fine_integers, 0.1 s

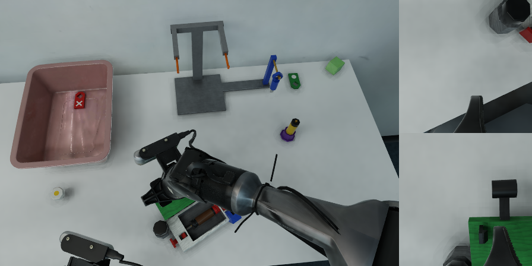R 275 41 96, 21 22 -95, 43 -90 -11, 39. L 121 148 114, 31 -35 -88, -42 -89 21, 62. Camera 95 1 703, 45 -5 -89, -12 -99 0
27548,4054,9648,-28768,-6330,-3862,3851,12105,14795,11393,27367,-5446,5606,6196

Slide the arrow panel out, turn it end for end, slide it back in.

25091,2065,10049,-27418,-5661,-4305,3852,12112,14790,11402,27367,-5429,5606,6235
